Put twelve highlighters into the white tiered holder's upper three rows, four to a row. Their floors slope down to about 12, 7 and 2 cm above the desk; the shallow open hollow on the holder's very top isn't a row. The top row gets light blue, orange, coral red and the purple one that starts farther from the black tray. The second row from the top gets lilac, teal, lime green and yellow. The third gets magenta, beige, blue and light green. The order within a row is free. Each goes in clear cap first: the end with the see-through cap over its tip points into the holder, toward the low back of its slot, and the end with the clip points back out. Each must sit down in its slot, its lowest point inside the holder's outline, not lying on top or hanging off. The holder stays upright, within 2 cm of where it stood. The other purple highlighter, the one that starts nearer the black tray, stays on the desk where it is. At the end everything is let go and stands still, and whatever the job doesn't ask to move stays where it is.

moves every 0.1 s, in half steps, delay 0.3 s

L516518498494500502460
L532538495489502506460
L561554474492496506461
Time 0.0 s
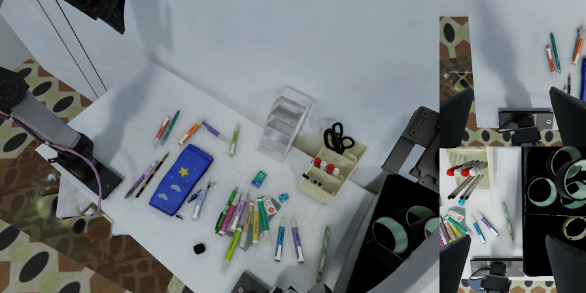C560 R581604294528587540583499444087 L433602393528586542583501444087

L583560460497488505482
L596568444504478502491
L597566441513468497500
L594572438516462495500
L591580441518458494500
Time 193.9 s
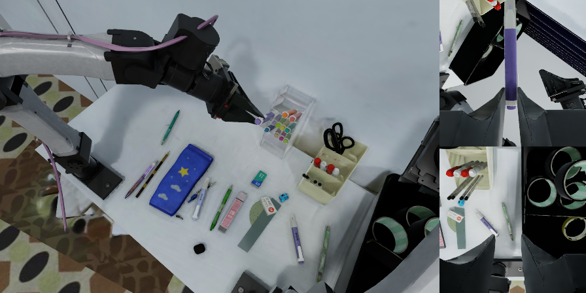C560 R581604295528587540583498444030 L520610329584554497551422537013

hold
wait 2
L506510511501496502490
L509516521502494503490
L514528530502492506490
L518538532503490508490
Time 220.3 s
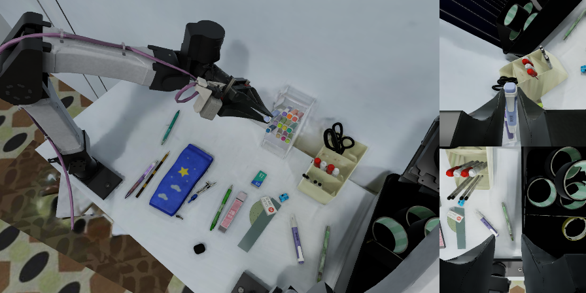C560 R581604295528587539583498444030 L526617333572513432449577461012

L531552568507480505490
L534554572507478505490
L535558577507476502490
L538560580507476502490
L535562580506472508490
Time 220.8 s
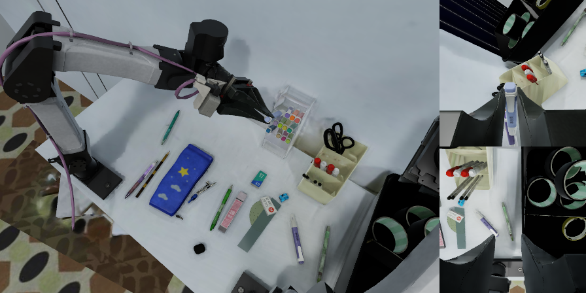C560 R581604295528587539583498444030 L526617332567510427449578464012

L527550563506476508490
L514520530504488502490
L511514520504492502490
L512516518504494502490
L511514520503494500490
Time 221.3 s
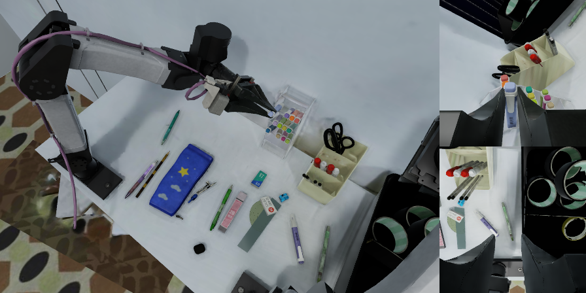C560 R581604295528587539583498444030 L530623341573512433451578461012

L511512517501494502490
L507510512
L503506510
L502502509
L499500506
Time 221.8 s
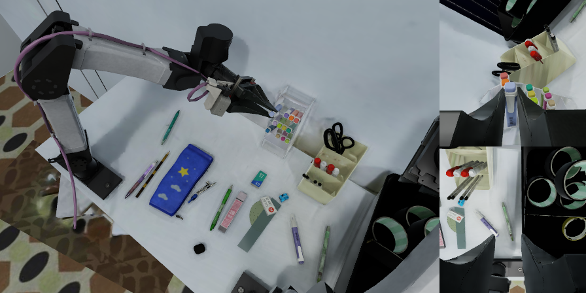C560 R581604295528587539583498444030 L531624342574513434452579461012

L500500503
hold
hold
L500498500500500500514
L500498500500500500511
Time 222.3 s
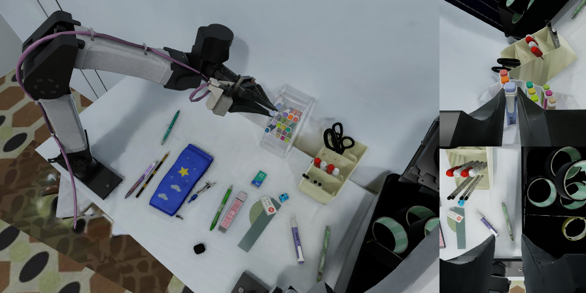C560 R581604295528587539583498444030 L531625343575514436452578461012

L500498500500500500508
L499498496
L501498494
L501498494
L486486473499504498500
L473476453500506497500
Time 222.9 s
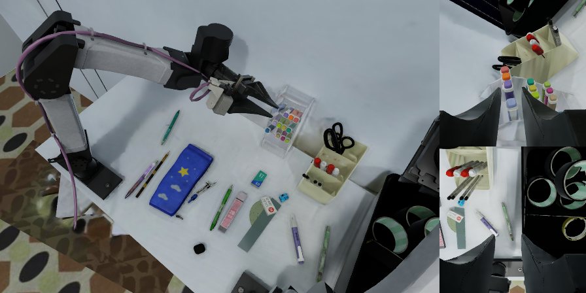C560 R581604295528587539583498444030 L531625344576514436452578460023

L455456462497498502500
L439438474495488504500
L425434524484466515500
L416446561474448531500
L407464586464434541500
L405470596459426542500
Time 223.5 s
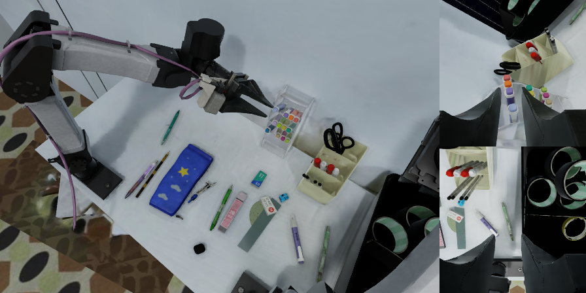C560 R581604295528587539583498444030 L525618340577514438452577457023

L398470593460424539500
L392468593462422535500
L390456593465418530500
L387450592470418526500
L384452592471416525500
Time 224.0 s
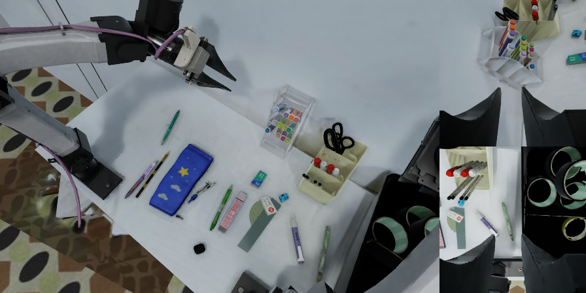C560 R581604295528587539583498444030 L505613356590531469458546422023

L381456594471416525500
L381462594474414525500
L381462594474414525500
L382470593474414525500
L382480593473414527500
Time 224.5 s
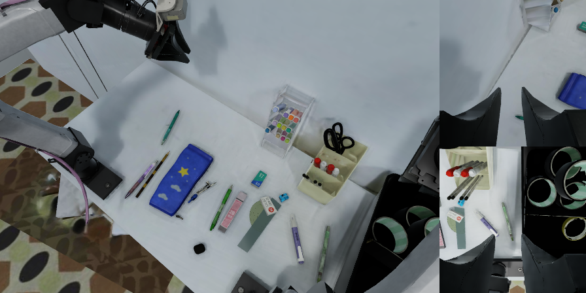C560 R581604295528587539583498444030 L479607374584553509499518402023

L378490581473414527500
L374492569471414525500
L382492545476422521500
L393492526482430519500
L421490506488450514500
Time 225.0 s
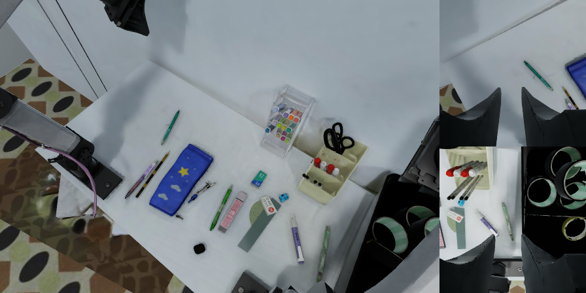C560 R581604295528587539583498444030 L453603390556575536552502415023

L443490502495464509500
L468494502499480506500
L484498502501488502500
L493498501501494502500
L494498499
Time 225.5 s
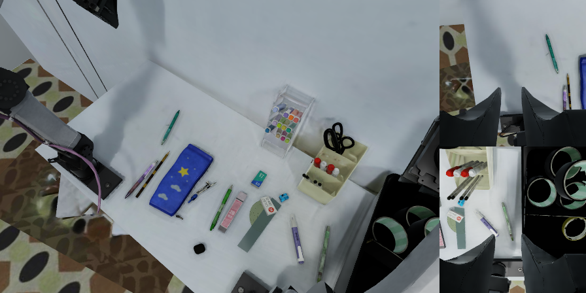C560 R581604295528587539583498444030 L435601393531585542580500439023

L496498501
L496500501
hold
hold
hold
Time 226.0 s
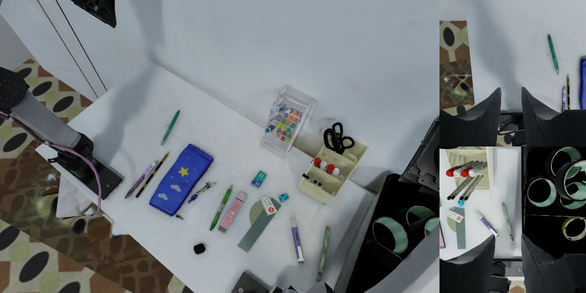C560 R581604295528587539583498444030 L435601393530585543581501442023

hold
hold
hold
hold
hold
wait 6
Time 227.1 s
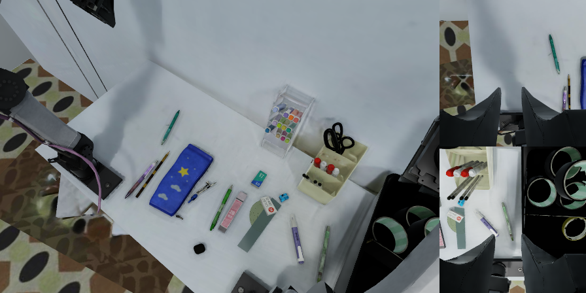C560 R581604295528587539583498444030 L434601393529585543582501442023

hold
hold
hold
hold
hold
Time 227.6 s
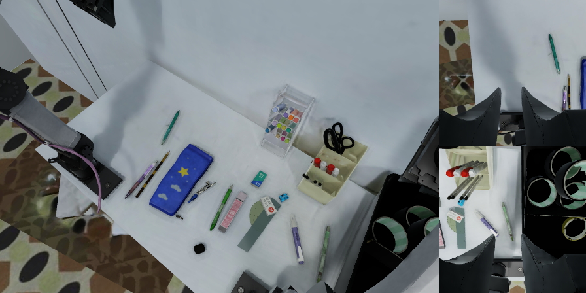C560 R581604295528587539583498444030 L434601393529585543582501442023

done
